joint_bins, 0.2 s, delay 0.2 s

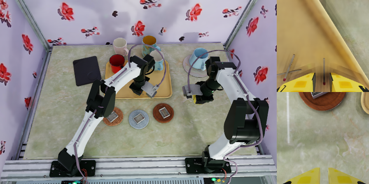R joints -2 94 73 -71 -15 -97, 281 -271 120, -2 26 -96, 100 9 0, 9. L joints -37 148 134 -74 2 87, 395 -9 19, 0 -5 -100, -82 57 -3, 17. Camera -158 16 955, 51 -1 -86, -2 -100 0

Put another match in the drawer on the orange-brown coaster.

128 128 128 128 128 128 25 128 128 128 128 128 128 41
